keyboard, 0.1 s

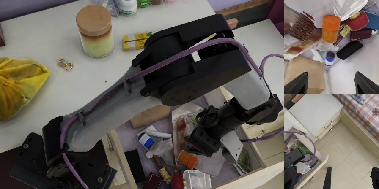R 415 401 255, 19 88 44, 91 1 -41, 90. L 142 790 292, -36 93 -1, -48 -19 -86, 57. Camera 716, 1 88 47, 100 -1 0

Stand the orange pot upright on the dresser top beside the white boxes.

L> f7 s2 e1
